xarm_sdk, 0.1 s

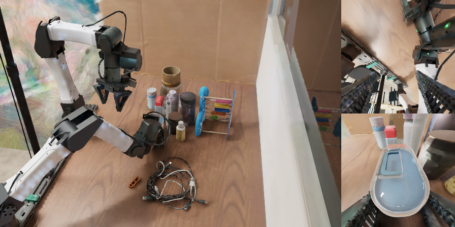R 333 295 18, 1 92 -40, 100 -2 -1, 56. L 205 182 230, -5 -22 -97, 86 -51 7, 75. Camera 579 -765 914, -13 80 -59, 99 17 0
right.set_servo_cartesian([333.3, 294.9, 17.5, -178.9, -66.5, 88.0])
right.set_gripper_position(517)
left.set_servo_cartesian([204.8, 181.9, 230.0, 175.6, 12.3, 58.5])
left.set_gripper_position(693)

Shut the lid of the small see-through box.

right.set_servo_cartesian([333.0, 295.0, 17.2, -178.8, -66.5, 87.9])
right.set_gripper_position(503)
left.set_servo_cartesian([204.7, 182.0, 229.8, 175.6, 12.3, 58.5])
left.set_gripper_position(697)
